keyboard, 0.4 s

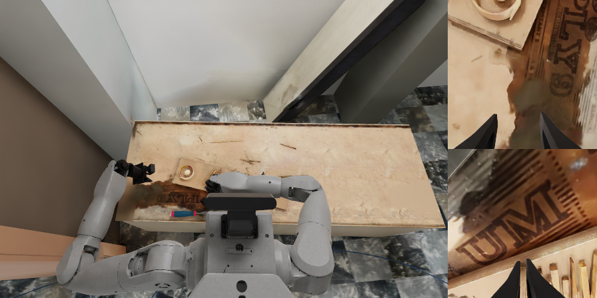R -64 1338 356, 0 100 -1, -78 0 62, 6. L -419 1233 416, 42 91 6, 15 -1 -99, 39. Camera 1378, -1 90 43, 100 1 0

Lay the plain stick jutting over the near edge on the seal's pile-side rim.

R> d41 f2 w34 e1 x6 L> z2
